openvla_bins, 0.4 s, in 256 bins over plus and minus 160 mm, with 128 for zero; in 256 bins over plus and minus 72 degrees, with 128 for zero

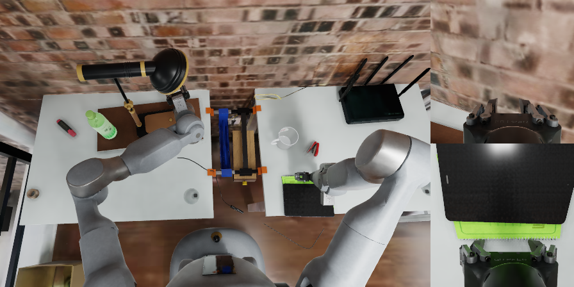R 393 138 1149, 0 5 100, -100 1 0, 82. L -177 -251 1115, -30 -67 68, 93 -36 6, 41. Camera 1148, 0 -31 -95

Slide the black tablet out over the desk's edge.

128 119 111 128 128 128 203 128 128 128 128 128 128 105
